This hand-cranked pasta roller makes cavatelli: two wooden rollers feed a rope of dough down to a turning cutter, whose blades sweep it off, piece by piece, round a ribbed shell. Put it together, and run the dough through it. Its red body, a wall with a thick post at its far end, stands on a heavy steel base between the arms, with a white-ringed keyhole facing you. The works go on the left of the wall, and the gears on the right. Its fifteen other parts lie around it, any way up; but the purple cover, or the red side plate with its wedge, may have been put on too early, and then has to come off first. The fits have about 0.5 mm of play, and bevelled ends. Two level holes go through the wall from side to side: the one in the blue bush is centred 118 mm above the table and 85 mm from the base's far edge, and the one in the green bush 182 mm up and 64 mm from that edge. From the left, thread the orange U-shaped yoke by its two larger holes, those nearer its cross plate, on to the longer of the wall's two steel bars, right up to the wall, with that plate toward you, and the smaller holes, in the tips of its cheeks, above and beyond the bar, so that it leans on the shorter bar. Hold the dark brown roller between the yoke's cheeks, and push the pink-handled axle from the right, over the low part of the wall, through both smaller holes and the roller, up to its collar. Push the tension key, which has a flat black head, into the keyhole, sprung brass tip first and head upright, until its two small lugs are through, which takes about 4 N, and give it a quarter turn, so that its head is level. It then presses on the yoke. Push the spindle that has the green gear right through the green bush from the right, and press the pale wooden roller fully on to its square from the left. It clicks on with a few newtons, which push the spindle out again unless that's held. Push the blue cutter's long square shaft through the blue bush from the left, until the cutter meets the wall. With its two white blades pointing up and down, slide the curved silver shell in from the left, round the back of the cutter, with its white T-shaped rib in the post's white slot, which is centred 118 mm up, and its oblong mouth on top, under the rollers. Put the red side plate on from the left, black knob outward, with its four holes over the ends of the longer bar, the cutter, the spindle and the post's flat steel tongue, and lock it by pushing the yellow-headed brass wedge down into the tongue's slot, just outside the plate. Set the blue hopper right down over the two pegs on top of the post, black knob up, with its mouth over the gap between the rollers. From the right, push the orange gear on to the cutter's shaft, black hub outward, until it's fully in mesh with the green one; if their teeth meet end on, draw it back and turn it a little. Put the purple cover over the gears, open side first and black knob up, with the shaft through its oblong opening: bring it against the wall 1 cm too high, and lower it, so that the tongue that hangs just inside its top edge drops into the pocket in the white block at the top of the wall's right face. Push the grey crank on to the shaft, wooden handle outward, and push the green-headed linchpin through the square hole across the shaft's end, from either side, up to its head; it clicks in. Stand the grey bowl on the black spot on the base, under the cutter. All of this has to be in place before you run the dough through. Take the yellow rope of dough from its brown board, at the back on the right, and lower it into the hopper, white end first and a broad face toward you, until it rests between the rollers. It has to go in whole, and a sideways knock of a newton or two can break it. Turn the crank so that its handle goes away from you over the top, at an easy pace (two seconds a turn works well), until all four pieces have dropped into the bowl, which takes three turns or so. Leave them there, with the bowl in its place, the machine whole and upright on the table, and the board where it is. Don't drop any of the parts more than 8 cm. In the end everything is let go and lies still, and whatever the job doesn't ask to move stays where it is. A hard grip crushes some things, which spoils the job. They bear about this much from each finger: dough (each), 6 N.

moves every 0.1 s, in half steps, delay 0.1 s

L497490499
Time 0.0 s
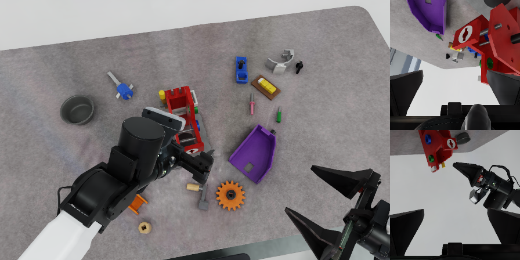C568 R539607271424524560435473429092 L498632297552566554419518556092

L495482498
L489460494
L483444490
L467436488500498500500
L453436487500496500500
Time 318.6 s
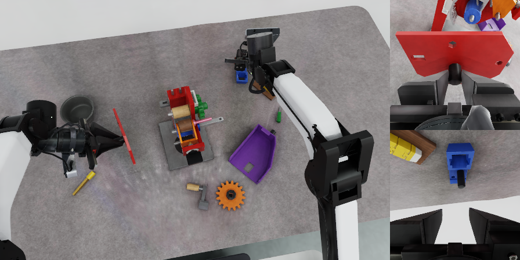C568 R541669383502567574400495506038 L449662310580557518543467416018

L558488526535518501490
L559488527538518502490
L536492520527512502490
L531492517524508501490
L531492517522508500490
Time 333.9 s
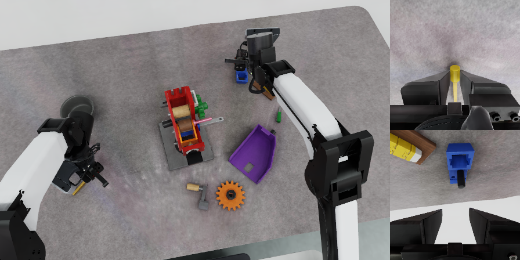C568 R541669383502567574400495506038 L420691293487598483578499437013

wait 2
L500492500
L500484500
L503468503499498498490
L505454507500498496490
L516444513504496488490
L526440520507494480490
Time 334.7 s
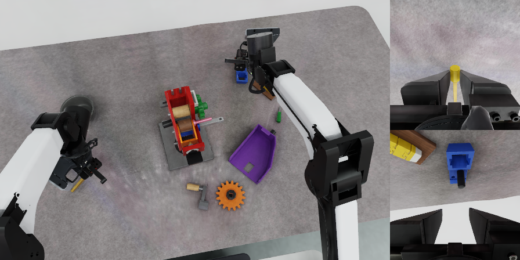C568 R541669383502567574400495506038 L421684295490598485578498438013

L537440528510492472490
L545442531510492466490
L550448531511492463490
L553454528510494461490
L552456526508494462490
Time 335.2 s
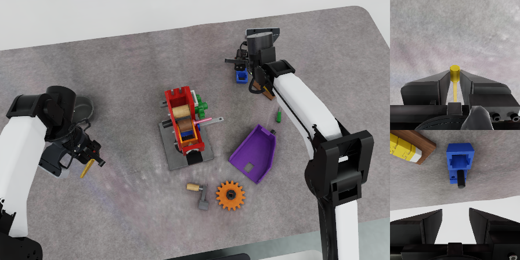C568 R541669383502567574400495506038 L431669304518598496580484442013

L554456525508494462490
L553460523510496461490
L551460524509496459490
L549460525509496459490
L549460523509496459490
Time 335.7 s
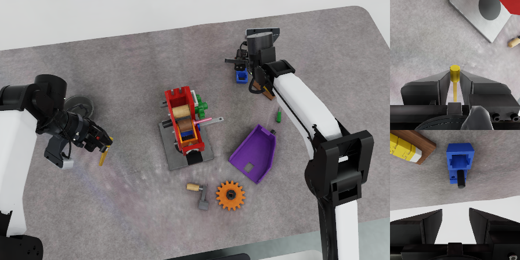C568 R541669383502567574400495506038 L442660309544590505575466443013

L547460524511498459490
L544460527512498460490
L539460525512498460490
L538460523511500459490
L533460521512500456490
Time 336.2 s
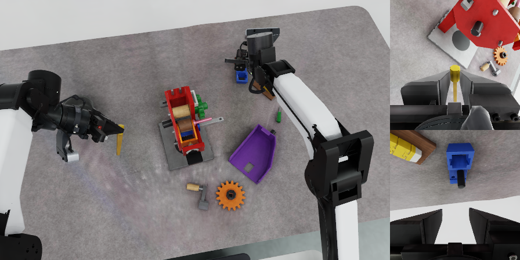C568 R541669383502567574400495506038 L451651314569572513563450441013

L530462520512500456490
L525460518513500458490
L520456518513502458490
L516458513514502460490
L512464508512502460490
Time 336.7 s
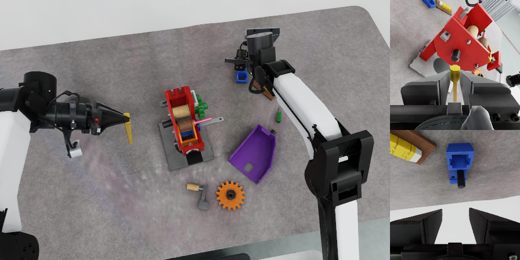C568 R541669383502567574400495506038 L457643318587545518545438436013

L507472506509502470490
L504472505508502477490
L503480503505502487490
L503488501503502492490
L503492501
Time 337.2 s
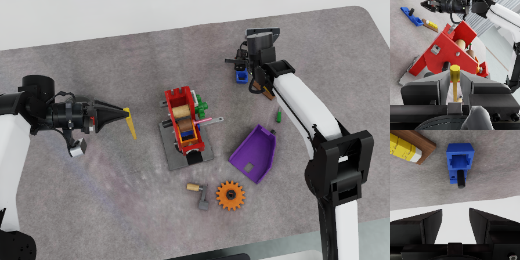C568 R541669383502567574400495506038 L458640319593530519535435432013

L503492501
L503492501
L503492501
L502496499
hold
hold
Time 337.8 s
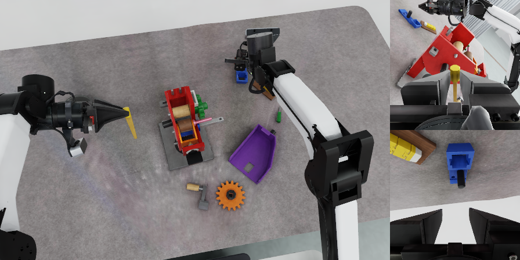C568 R541669383502567574400495506038 L458639319594528519533435432013

hold
hold
L503500503504500500490
L507498506510502502490
L514490512521504504490
L520484516530504505490
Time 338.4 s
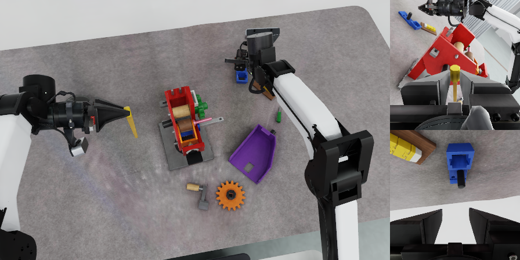C568 R541669383502567574400495506038 L459639320594527519533438429014

L522480521537506506490
L523478523540506507490
L524478522542506507490
L523476525544506508490
L526476526544504508490
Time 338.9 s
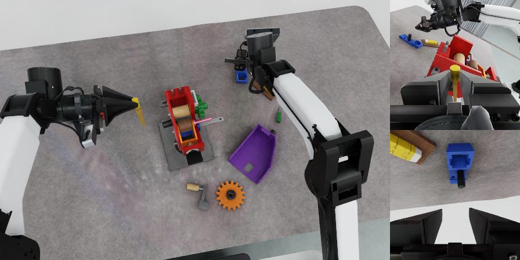C568 R541669383502567574400495506038 L464634324594525522530460413014

L526476526544504506490
L527474528544504506490
L525476529542504507490
L528488525535502505490
L524498522528500504490
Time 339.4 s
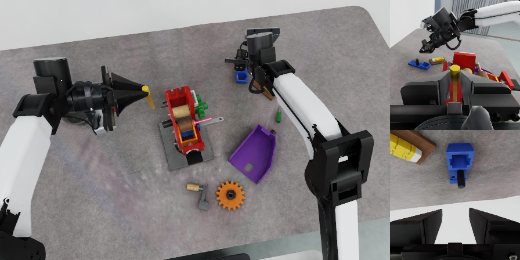C568 R541669383502567574400495506038 L471629329595520524526490404014

L516500517517498504490
L512504514508496503490
L512510512
L514512512
L513510510
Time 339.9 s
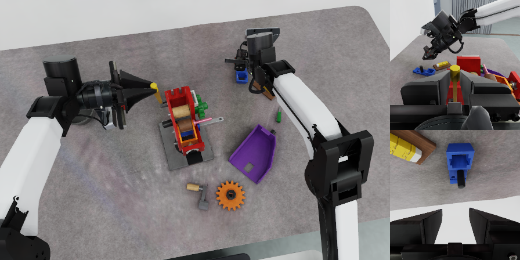C568 R541669383502567574400495506038 L475630331595518525525499403014

L508508510
L508508510
L509510511
L508506510
L503502507
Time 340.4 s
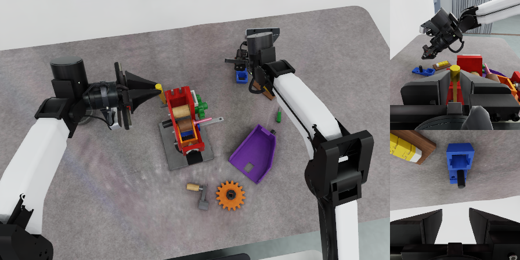C568 R541669383502567574400495506038 L477632332595519525525498403014

L500500506
L500500506
L500500506
L500500506
L502500504
hold
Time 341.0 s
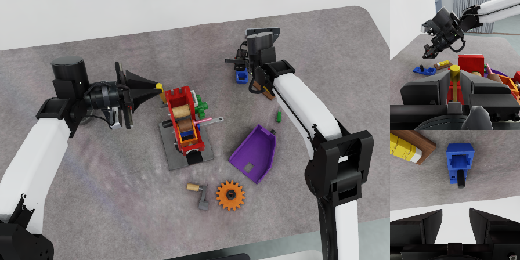C568 R541669383502567574400495506038 L477632333595519526527499404014

hold
hold
hold
L500504500
L500508500
L500512500
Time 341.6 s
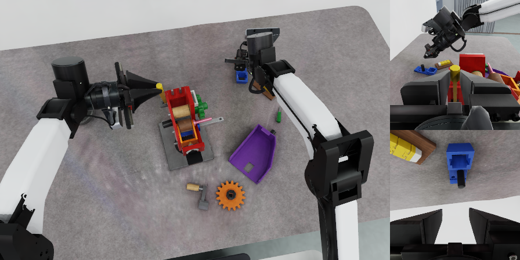C568 R541669383502567574400495506038 L477633333594519527527499404014

L500514500
L502516499
L502516499
L500514500
L500512500
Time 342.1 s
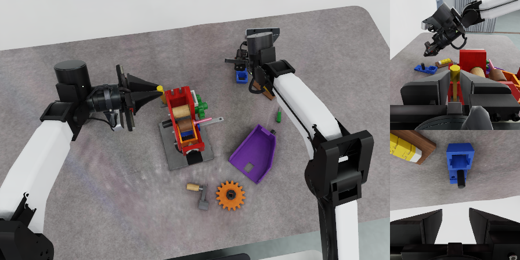C568 R541669383502567574400495506038 L477635333594519527527500404014

L502510499
L502508499
L502506499
L500506500
L500506500
L500504500
L500504500
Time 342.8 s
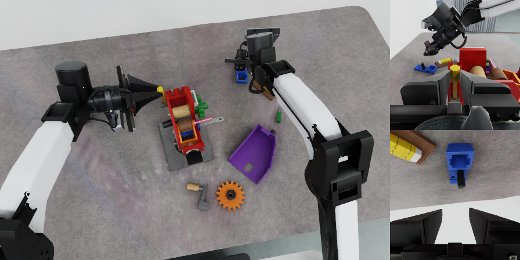C568 R541669383502567574400495506038 L477636333594519527527500404014

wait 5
L500510500
L501516502
L501524502
L500520500
L502504499
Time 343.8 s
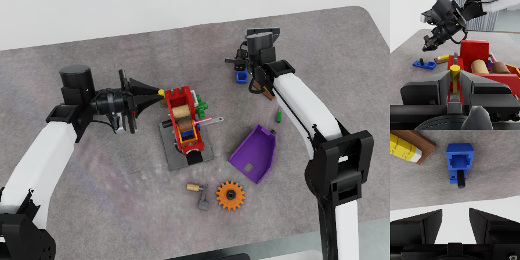C568 R541669383502567574400495506038 L477640333594520526527498404014

L502510499
L500516500
L499520503
L499522503
L499524503494496502490
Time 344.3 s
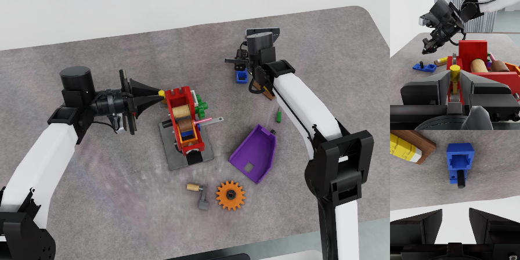C568 R541669383502567574400495506038 L477640333595518526526502403014

L497526503493496503490
L497526503493496503490
L499526503493496503490
L499524503493496503490
L497524503493496503490
L497524503493496503490
L497524503493496503490
L497522503493496503490
L499522503493496503490
L499522503493496503490
L497522503493496503490
L497520503494496502490
L497520503493496503490
L499520503493496503490
L499520503493496503490
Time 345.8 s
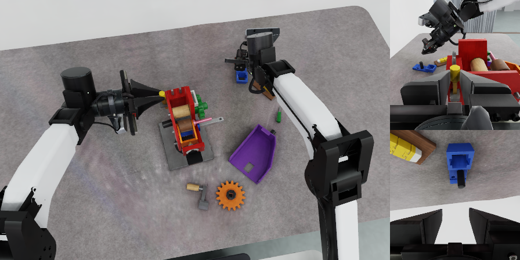C568 R541669383502567574400495506038 L478641333595517525525502403014

L497520503493496503490
L497520503493496503490
L497520503493496503490
L497520503493496503490
L499520503493496503490
L499520503493496503490
L497514503494496502490
L496510502494496502490
L498506501
L498502501496498502490
L498502501496498502518
L500502500496498502518
L500500500498498501513
L499478498507502497500
L497472499509502496500
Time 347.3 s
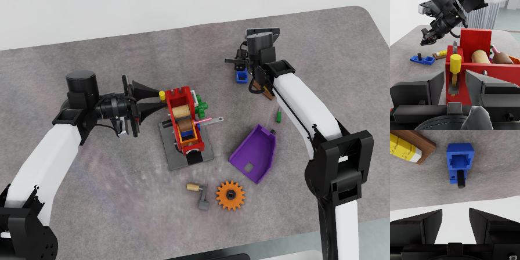C568 R541669383502567574400495506038 L478646333594521526528496404030

L498470501510502498500
L499474498507502497500
L497482497
L492488497
L482494494
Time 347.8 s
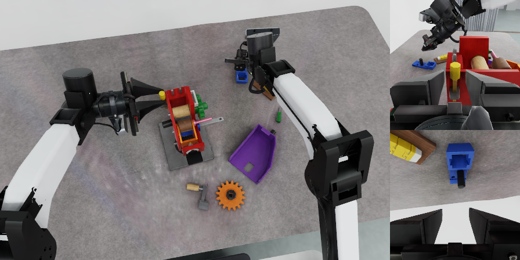C568 R541669383502567574400495506038 L478642333595519526527500404030

L475496493
L473498492
L476498490
L483496490
L485496491
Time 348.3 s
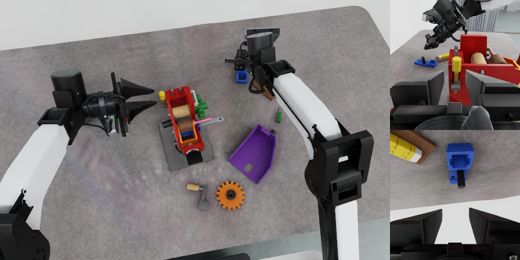C568 R541669383502567574400495506038 L472641332595519527527499404030

L489498494
L489500494
L487498495
L489496494
L492496497
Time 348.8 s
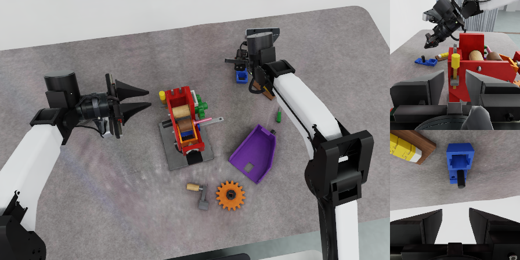C568 R541669383502567574400495506038 L469641331595519527527499404030

L499494498
L501496497
hold
hold
hold
hold
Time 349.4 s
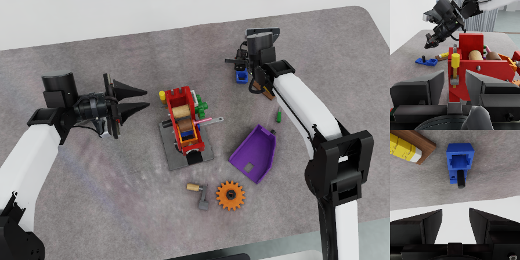C568 R541669383502567574400495506038 L468640330595519527527499404030

hold
R489522494500502496500 L502500499503500503500
R478544490503502492500 L501500497509500507500
R481534491504502494500 L502500495519500514500
R491512499 L502500495527498519500
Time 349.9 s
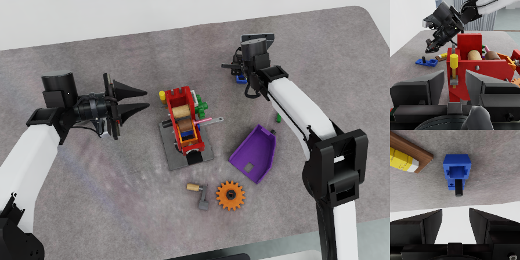C568 R538674382504567574400498506038 L468639330594520527526504404030

R504496505 L501502493532498524500
R508496503 L499504492532498526500
R505498502 L498506490533500527500
R504498500 L498506490534500529500
L496504486534500529500
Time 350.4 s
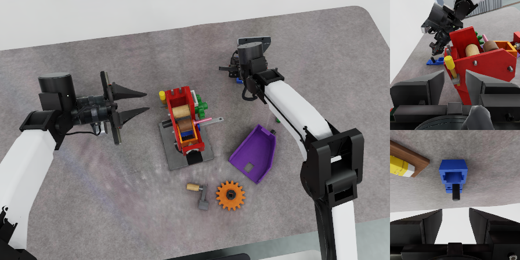C568 R538675382504566575400499507038 L469638326590530533522535409030

L494504485534502529500
L494502485532502530500
L493504483533502532500
L490502482531504533500
L489502483531504533500
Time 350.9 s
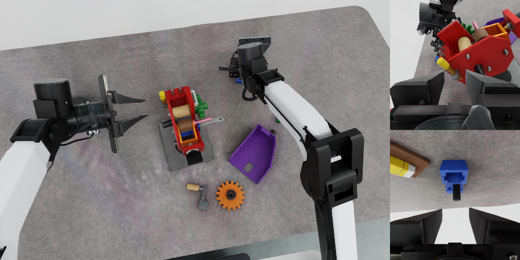C568 R538675382505566575400499507038 L468637322584539538511558419030

L487506479529506533500
L487504479530506535500
L484504476530506535500
L484504476528508536500
L482504477526508537500
